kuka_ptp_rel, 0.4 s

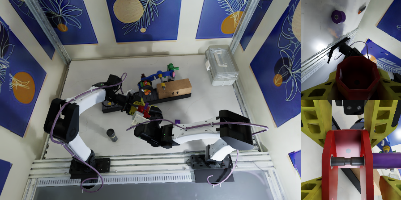R joints 79 85 46 -5 61 -19, 214 -7 168, 92 15 -36, 39 -43 81, 55. L joints -22 96 61 -37 68 -49, 241 36 168, -25 -90 -36, 40 -44 80, 40. Camera -196 -23 941, 53 1 -85, -3 -100 -3

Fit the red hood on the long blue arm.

R: PTP_REL {A1 6.60, A2 -2.21, A3 3.68, A4 -16.09, A5 3.86, A6 11.64}
R: GRIP(55.5)
L: PTP_REL {A1 3.14, A2 -11.21, A3 -13.66, A4 28.50, A5 -5.87, A6 -17.05}
L: GRIP(28.2)
